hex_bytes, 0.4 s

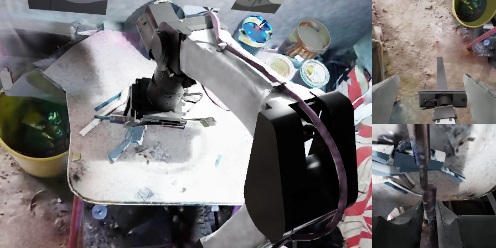R 82 644 294, -3 100 -7, 4 -7 -100, 16. L -299 396 244, -6 89 46, 99 1 12, 87. Camera 711, 26 88 41, 96 -28 0

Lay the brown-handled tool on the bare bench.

97688A7E07DA848494FFF800800800800800800000
